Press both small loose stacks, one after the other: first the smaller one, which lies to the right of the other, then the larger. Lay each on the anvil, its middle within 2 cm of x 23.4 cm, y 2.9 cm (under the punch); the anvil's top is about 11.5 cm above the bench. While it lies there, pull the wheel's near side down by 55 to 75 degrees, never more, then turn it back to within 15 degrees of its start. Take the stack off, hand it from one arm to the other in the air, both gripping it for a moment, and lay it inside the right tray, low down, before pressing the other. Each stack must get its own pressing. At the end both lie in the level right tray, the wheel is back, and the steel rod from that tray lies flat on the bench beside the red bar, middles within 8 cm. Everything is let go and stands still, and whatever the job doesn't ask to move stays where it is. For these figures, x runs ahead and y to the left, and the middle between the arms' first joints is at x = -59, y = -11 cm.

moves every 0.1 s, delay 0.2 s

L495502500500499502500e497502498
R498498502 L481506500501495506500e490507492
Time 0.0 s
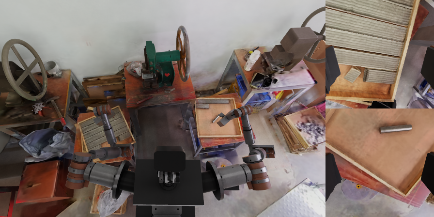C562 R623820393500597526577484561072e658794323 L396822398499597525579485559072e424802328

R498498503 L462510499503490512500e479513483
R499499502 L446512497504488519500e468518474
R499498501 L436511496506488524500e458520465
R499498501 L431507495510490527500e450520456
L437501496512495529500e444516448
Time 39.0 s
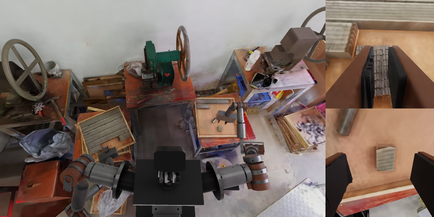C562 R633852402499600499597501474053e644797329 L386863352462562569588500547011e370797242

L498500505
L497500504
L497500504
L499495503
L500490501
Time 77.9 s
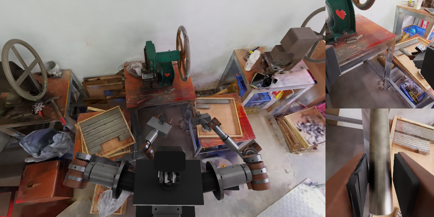C562 R576836414491570570595486526021e644801320 L510775382546534582587500451071e428809311

R471481498503483497490
R471482499502483496490e505482525
R471481501502482496490e504480527
R471480503502482497490
R471480504502483497490
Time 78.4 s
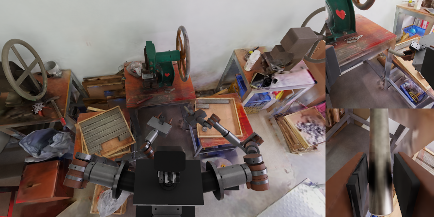C562 R560826413472569567580478556021e647794331 L510775382546534582587500451071e428809311

R470480506502483497490
R470480507502483497490
R471479509502483497490
R470479510502483497490
R470479513502483497490
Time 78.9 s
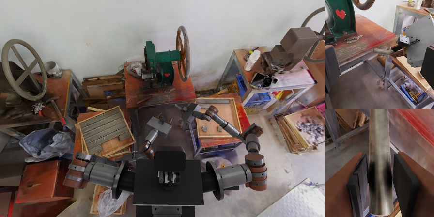C562 R544816416455570556554472579021e645784344 L510775382546534582587500451071e428809311

R470479513502483497490
R470477516502483497490
R469477517501483497490
R469476518502483498490
R469476518502483498490
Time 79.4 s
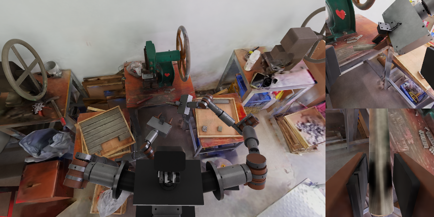C562 R528805424443572540522467592021e634772357 L510775382546534582587500451071e428809311

R471477518501484497490
R471477518501485497490
R475481515501488498490
R481484511501491499490
R490492505501495500490
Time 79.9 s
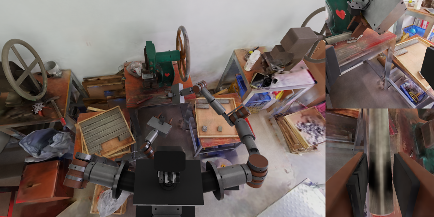C562 R513794434437574522491464593021e616760367 L510775382546534582587500451071e428809311

R497497501
hold
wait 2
R495500506e492500499
R485505518502502501490e474503496
R473515523503504502490e458507491
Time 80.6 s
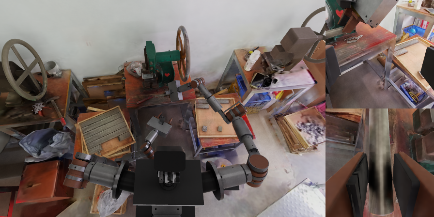C562 R509791436435574519485464592021e607755368 L510775382546534582587500451071e428809311

R465530515e447506486
R461543497497499500490e445504482
R463544481495497499490e454502482
R473531479496497499490e472501488
R489512489e490501495
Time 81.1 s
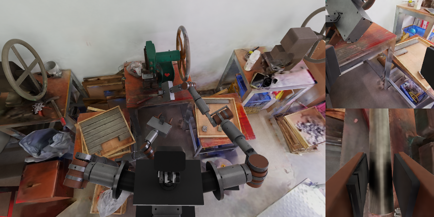C562 R494806443436574521486462591021e586756364 L510775382546534582587500451071e428809311

R497501498
hold
hold
hold
hold
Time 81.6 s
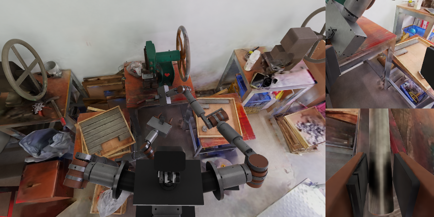C562 R489812438436574518484465592021e579757361 L510775382546534582587500451071e428809311

R500506500
R499511500
R499512499
R499508499
R500506500
R500504500
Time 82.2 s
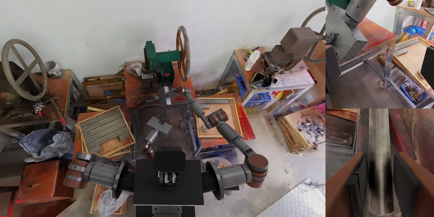C562 R489815439436574518484464592021e578757361 L510775382546534582587500451071e428809311

R500502500
R500501499500500501514
R500501499500500501512
R500501500500500500505
hold
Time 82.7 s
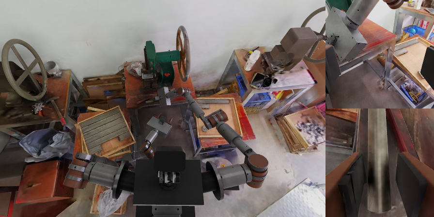C562 R488816439435574518485464592030e578757360 L510775382546534582587500451071e428809311

hold
hold
R503491499
R505483498
R520474495500500500507
R534465492500500500507
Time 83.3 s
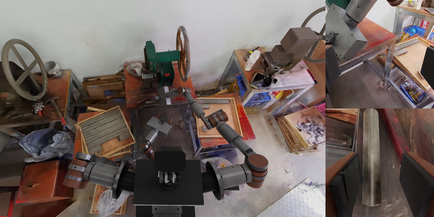C562 R489813439434573519485463592033e580759360 L510775382546534582587500451071e428809311

R523482497
R506498501
hold
hold
hold
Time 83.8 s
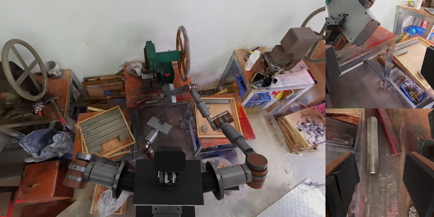C562 R498803436434573518485464592039e589765361 L510775382546534582587500451071e428809311

hold
hold
hold
hold
hold
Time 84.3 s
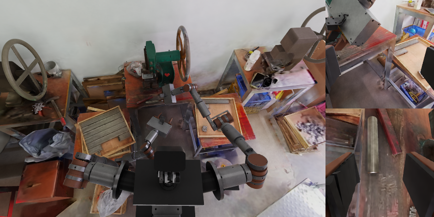C562 R498803436434573518485464592039e589765361 L510775382546534582587500451071e428809311

hold
hold
hold
hold
hold
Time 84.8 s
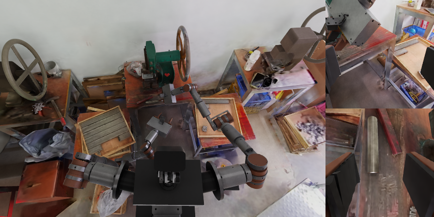C562 R498803436434573518485464592039e589765361 L510775382546534582587500451071e428809311

done
